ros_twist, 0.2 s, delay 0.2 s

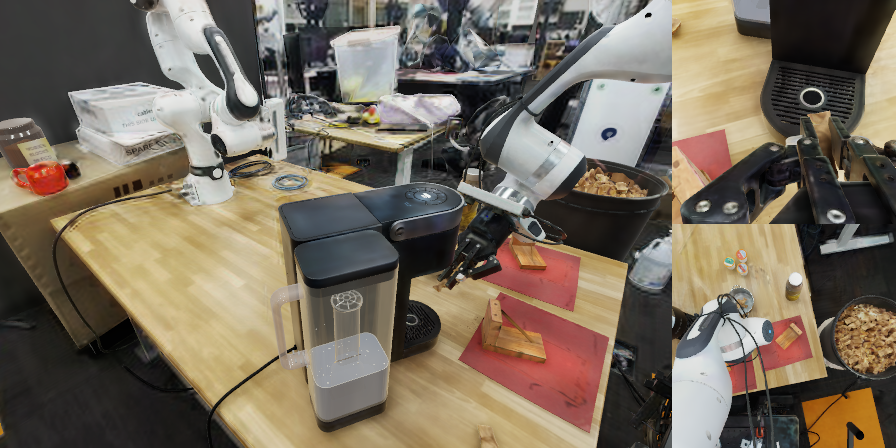R 550 100 99, 6 80 -60, 100 -9 -1, 17. Camera 264 598 542, 69 -52 -50, -61 -79 -2

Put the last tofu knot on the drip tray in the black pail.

twist: {linear: {x: 0.012, y: -0.278, z: 0.080}, angular: {x: -0.32, y: -0.14, z: -0.24}}
gripper: {position: 0.000}
